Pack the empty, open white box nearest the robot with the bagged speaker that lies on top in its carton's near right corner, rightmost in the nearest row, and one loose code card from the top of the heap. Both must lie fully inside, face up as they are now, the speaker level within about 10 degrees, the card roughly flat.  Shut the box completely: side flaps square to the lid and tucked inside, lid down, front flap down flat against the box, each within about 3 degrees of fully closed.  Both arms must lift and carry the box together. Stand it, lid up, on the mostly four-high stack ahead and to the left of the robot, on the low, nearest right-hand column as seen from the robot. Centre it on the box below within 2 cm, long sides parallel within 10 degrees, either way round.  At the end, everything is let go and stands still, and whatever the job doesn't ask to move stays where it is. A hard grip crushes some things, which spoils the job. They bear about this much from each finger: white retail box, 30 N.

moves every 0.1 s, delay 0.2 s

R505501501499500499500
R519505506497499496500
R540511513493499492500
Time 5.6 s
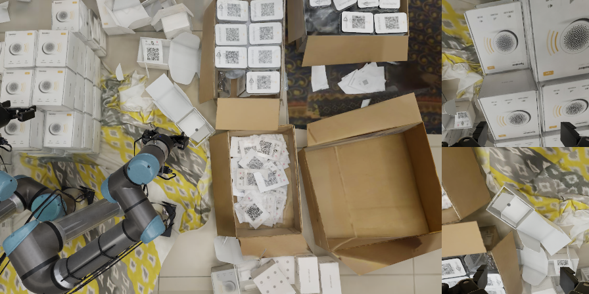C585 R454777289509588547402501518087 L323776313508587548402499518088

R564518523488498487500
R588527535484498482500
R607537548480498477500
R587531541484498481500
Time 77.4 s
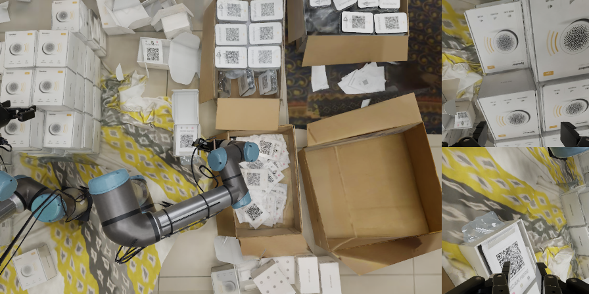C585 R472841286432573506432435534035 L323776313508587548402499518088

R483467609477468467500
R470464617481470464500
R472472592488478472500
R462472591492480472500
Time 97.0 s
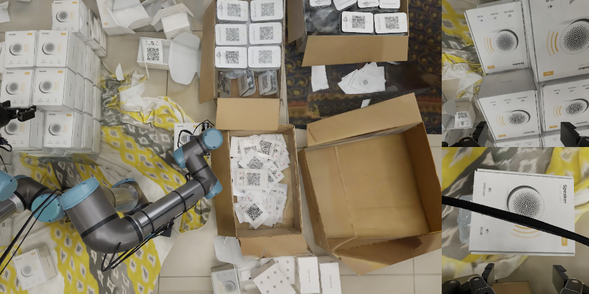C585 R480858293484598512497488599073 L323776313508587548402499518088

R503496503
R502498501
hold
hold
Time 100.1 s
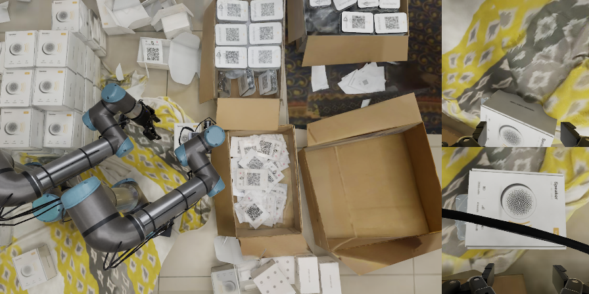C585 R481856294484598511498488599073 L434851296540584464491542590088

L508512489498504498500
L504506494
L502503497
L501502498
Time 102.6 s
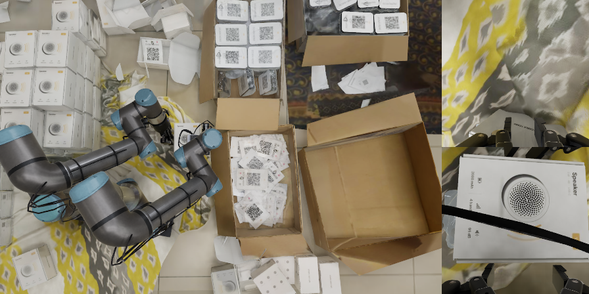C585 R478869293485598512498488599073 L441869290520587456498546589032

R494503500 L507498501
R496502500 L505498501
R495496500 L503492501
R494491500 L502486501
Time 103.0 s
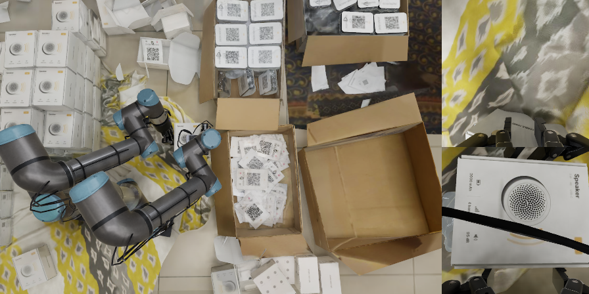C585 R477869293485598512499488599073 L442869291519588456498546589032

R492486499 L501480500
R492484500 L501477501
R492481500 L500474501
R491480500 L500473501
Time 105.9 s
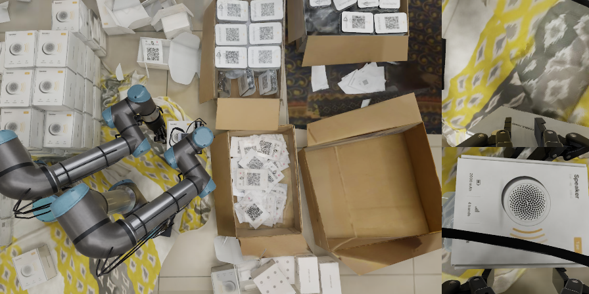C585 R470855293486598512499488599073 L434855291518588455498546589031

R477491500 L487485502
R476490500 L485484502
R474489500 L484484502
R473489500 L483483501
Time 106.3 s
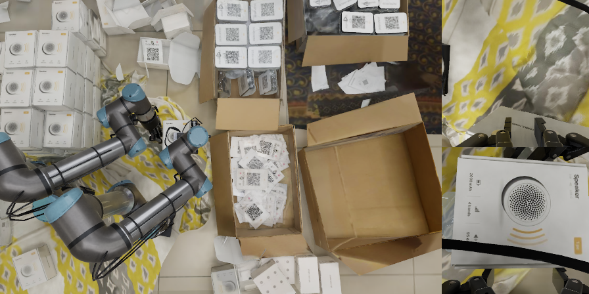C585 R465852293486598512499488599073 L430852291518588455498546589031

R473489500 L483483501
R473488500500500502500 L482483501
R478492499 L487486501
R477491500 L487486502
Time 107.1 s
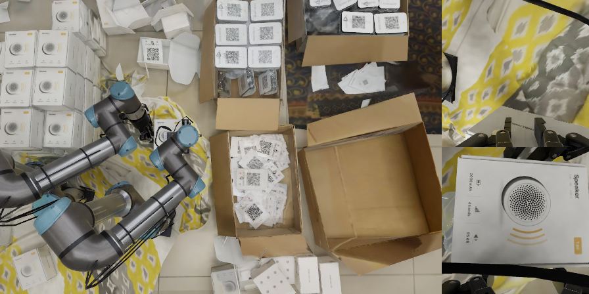C585 R457847293485598512499488599073 L422847291518588455498546589031

R473487500 L483483502
R473487500 L482483502
R478490500 L487486501
R478491500 L487486501
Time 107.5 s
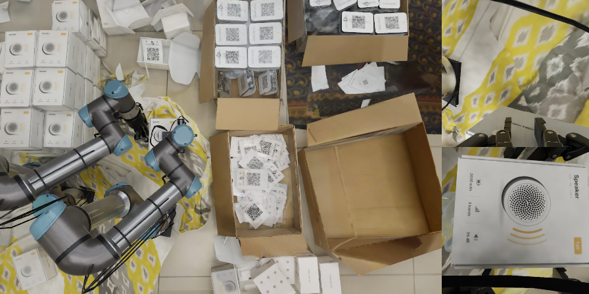C585 R453843293484598512499488599073 L417843291518587455499546589032

R477490500 L487486501
R476489500 L485485501
R475488500 L484484502
R474488500500500502500 L483483502
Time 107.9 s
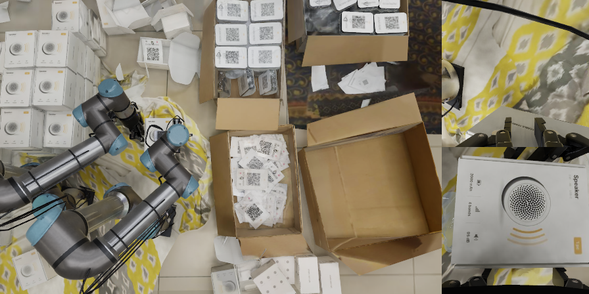C585 R449841293484598512499488599073 L413841291518587455499546589032

R473487500 L483483502
R473487500 L482483502
R478490500 L487486501
R477490500 L487486501
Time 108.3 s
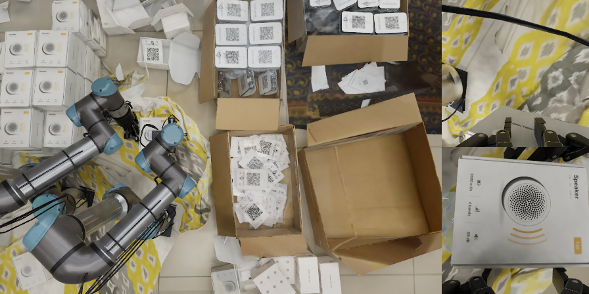C585 R444837293484598512500487599073 L408837291518587455499546589032

R477490500500500503500 L487486501
R476489500 L485485501
R474488500 L484484501
R473487500 L483483501
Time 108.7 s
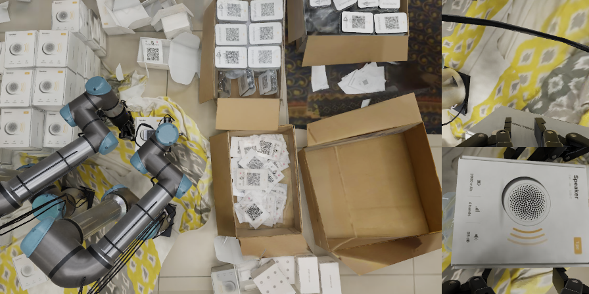C585 R440835293483598512500487599073 L404834291519587455499546589032

R473487500 L483483502501501499500
R473487500 L482483502
R478490500 L487486502
R478489501 L487486502
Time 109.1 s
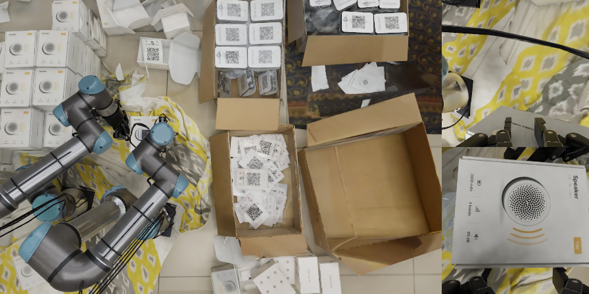C585 R434831293482598512500488599073 L399831291518587455499546589032

R478489501 L487485502
R476488501500500502500 L486484502
R475487501 L485483502
R474487501 L484483502
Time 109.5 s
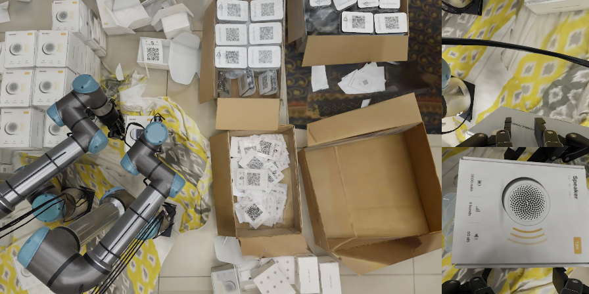C585 R431829293482598512500488599073 L396829291518588455500546589032

R474486501 L483483502
R473486501500500503500 L483482502
R478489500 L487485501
R478489500 L487485501
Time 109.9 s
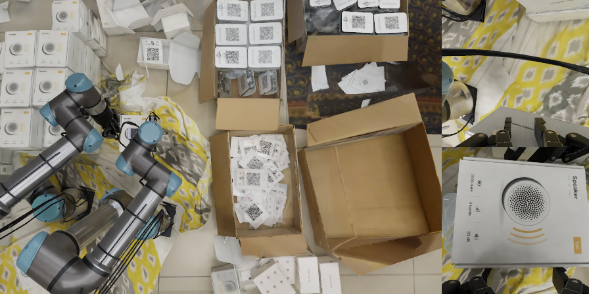C585 R426826293482598512501488599073 L391826291518588455500545589032

R478489500 L487485501
R476488501 L486484502
R475487501 L484484502
R474486501 L483483502
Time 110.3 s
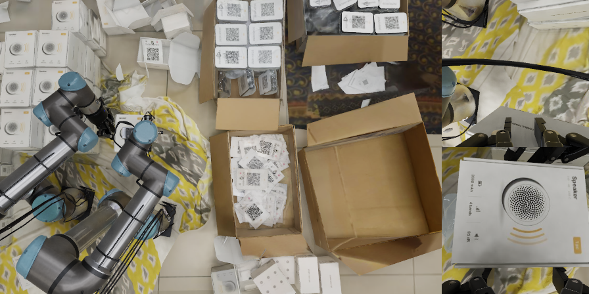C585 R422823293481597512501488599073 L386822291518588455500545589032

R474486501 L483483502
R474486501 L483483502
R478489501 L488486501
R478489500 L487486501500501499500
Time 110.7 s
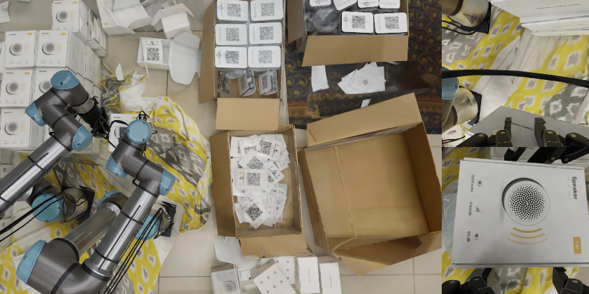C585 R418820293481597512501488599073 L382820292518588455500545589032

R478489500500500502500 L487485501
R476488500 L486484501
R474487501 L484483502
R474486501 L483483502
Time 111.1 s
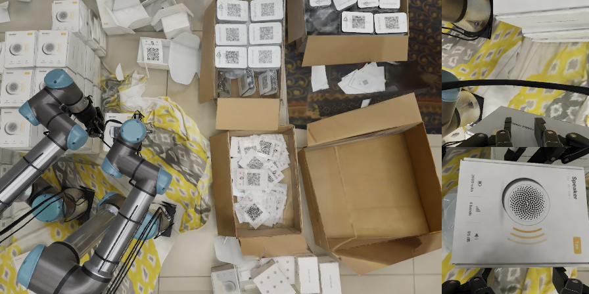C585 R413817293480597512501488599073 L378816292517588455501546589032

R474485501 L483483502
R474485501500500503500 L483483502
R478489501 L487486501
R478489501 L487486501
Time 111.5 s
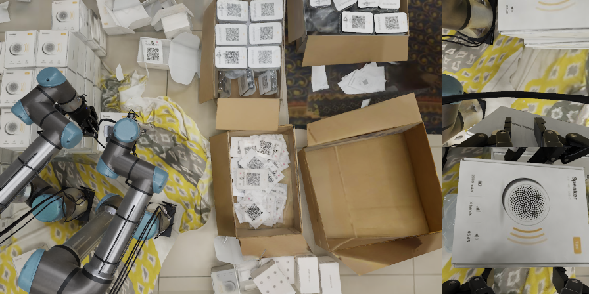C585 R408813293480597512502488599073 L373813292517587455501546589032

R477489501 L487486501
R476488501 L485485501
R474487501 L484485502
R478489501 L487487501
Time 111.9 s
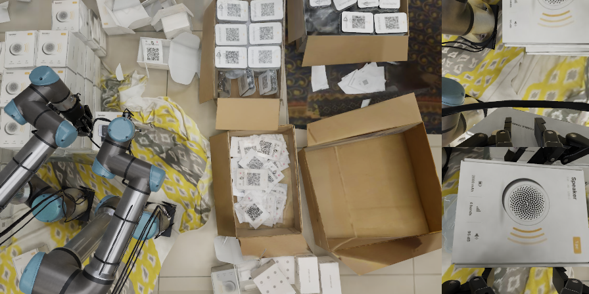C585 R405811293479597512502488599073 L370811292517588455501546589032

R477490501 L486487502
R476490501 L486488502
R475490501 L484487502
R474490501500500502500 L483488502
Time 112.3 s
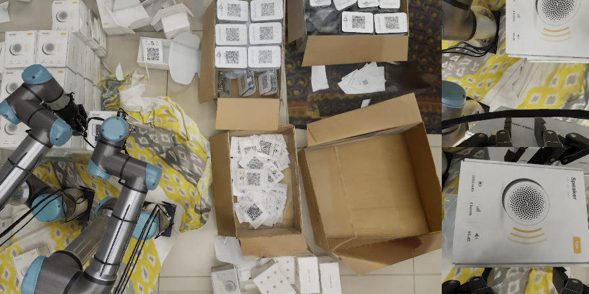C585 R401809293479597512502488599073 L366808292517587455501546589031

R473491501 L483488502
R473491501 L482489502
R471491502 L481489502
R473492502 L482490502
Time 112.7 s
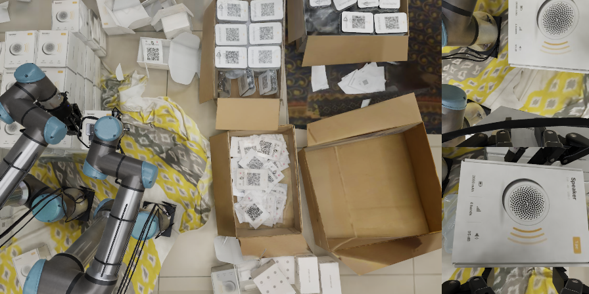C585 R396806293478597512502488599073 L361806292517587455501546589031

R472493502500499502500 L482490502
R472493502 L481491502
R470494502500500503500 L480491503
R472494502 L481492503
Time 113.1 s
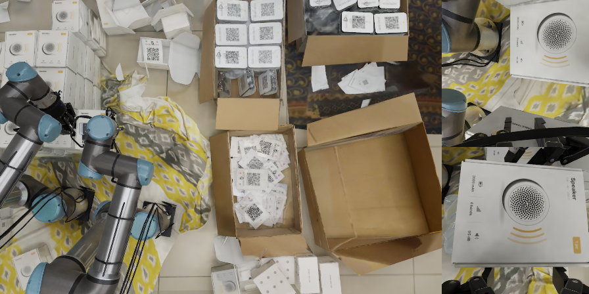C585 R391805294478597512502488599073 L356804292517587455501546589031

R471495502 L481493503
R471496503 L480494503
R470496503 L479495503500501499500
R471497503 L481495502
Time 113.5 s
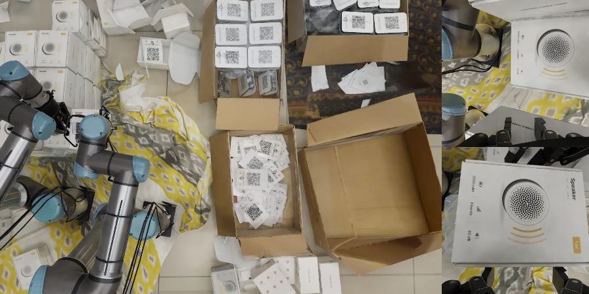C585 R386804294477597512503488599073 L350803293517587455501546589031

R471498503501499502500 L480496502
R471498503 L480497503
R471499503 L480498503
R471499503 L480499503
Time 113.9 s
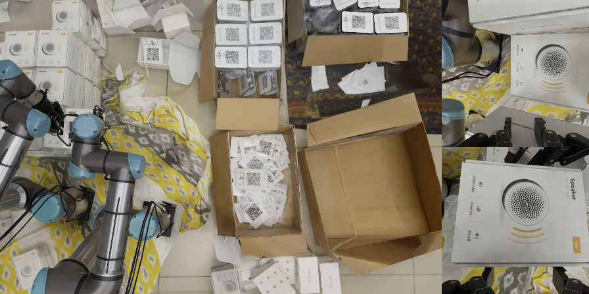C585 R379803294476596512503488599073 L344803293517587454502546589031

R471500503 L480499503
R471501503 L480499503
R470501504 L479500503
R469501504 L478500504
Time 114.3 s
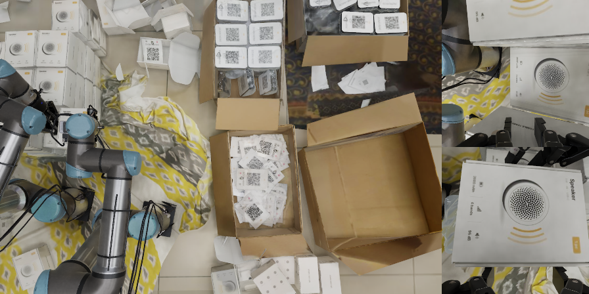C585 R375803295476596512502488599073 L339803294517587454502546589031

R469501504 L478500504
R470501504 L479500503
R471501503 L480500503
R475501503 L484500503
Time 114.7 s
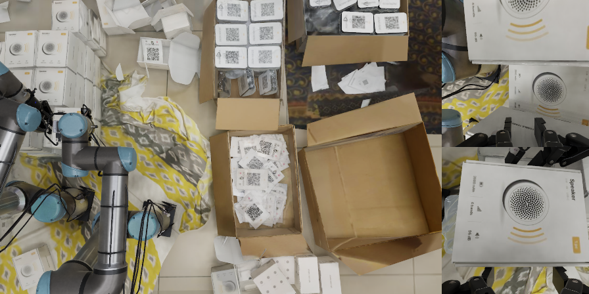C585 R368804295476596512502488599073 L333803294517587454502546589031

R477501503 L486500503
R478501503 L487500502
R479501503 L488500502
R480501502 L489500502
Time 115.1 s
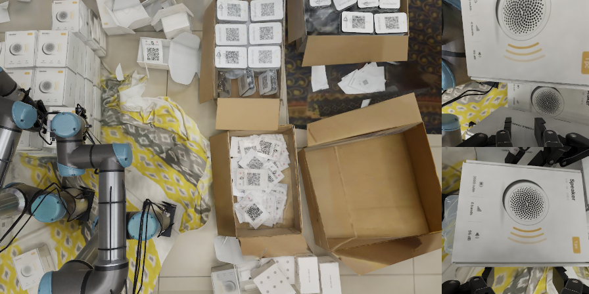C585 R364804296476596512502488599073 L329804295517587454502546589031

R481501502 L490500502
R482501502 L491500502
R484501502 L492500502
R485502502 L494501502
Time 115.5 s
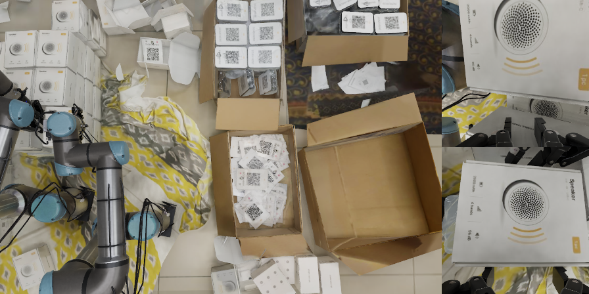C585 R361805296476596512502488599073 L326804295517587454502546589031

R486503502 L495501502
R488503502 L497502502
R489504502 L498502502
R489504502 L498503501
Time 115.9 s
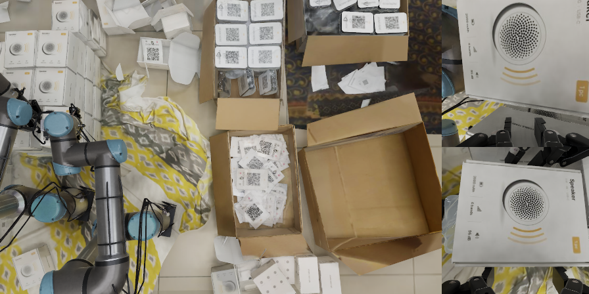C585 R358805297476596512502488599073 L323805296517587454502546589031

R490504501 L499503501
R491505501 L500504501
R492504501 L501503501
R493504501 L502503501
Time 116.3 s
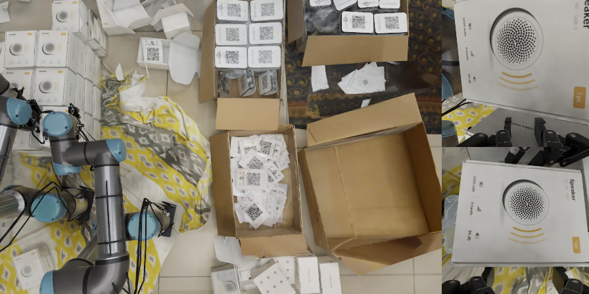C585 R357806297476596512502488599073 L322806296517588455502546589031

R493504501 L502503501
R493504501 L502503501
R493505501 L502503500
R494505501 L503503500
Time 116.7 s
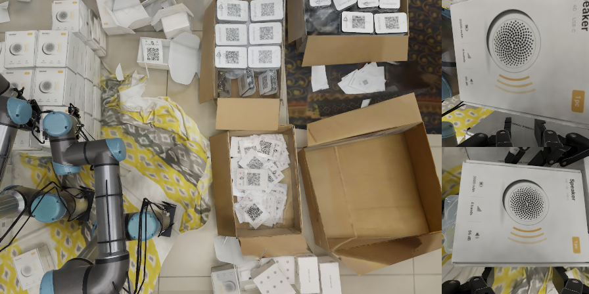C585 R357807297476596512502488599073 L322807296517588455502546589031

R494504501 L503503500
R494504501 L503503500
R494504501 L503503500
R494504501 L503503500
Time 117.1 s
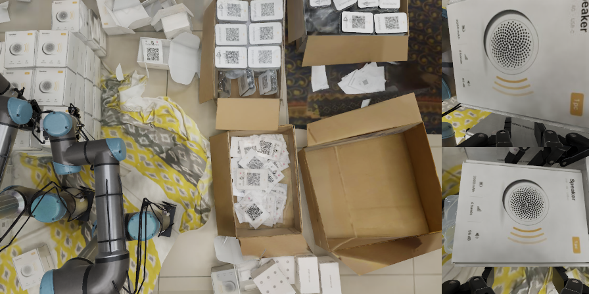C585 R357808297476596512502488599073 L322808296517588455502546589031

R494503500 L503502500
R494502500 L503501500
R494502500 L503501500
R494501500 L503500500
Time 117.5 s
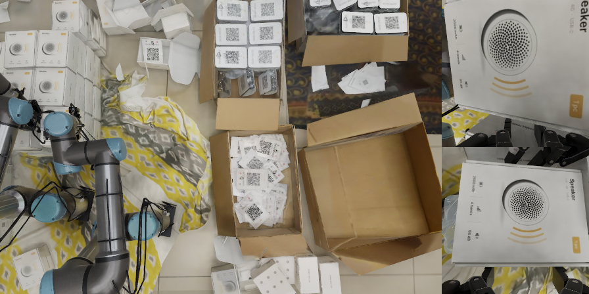C585 R357809297476596513502488599073 L322808296517588455502546589031

R494501500 L503500500
R494501500 L503500500
R494501500 L503500500
R494501500 L503500500
R495501500 L503500500
R495501500 L503500500
R494501500 L504500500
R494500500 L503499500
R495500500 L503499500
R497500500 L500500500
R500500500 L496500500
L496494500
L496488500
R500501500 L497482500
L497478501
L498476501
